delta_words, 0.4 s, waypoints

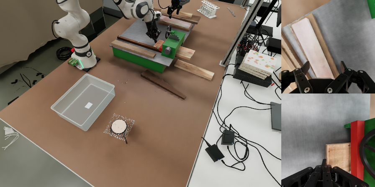R 112 736 1071, 29 94 -15, 82 -33 -47, 0. L 278 666 1328, 2 100 8, -78 6 -62, 87. Camera 868, -1 80 60, 100 1 0

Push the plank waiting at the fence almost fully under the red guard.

R left 3 up 3 away 3 tipnear 1 ccw 1 tipleft 2 open 1 L right 18 up 4 away 42 tipnear 3 ccw 18 open 1
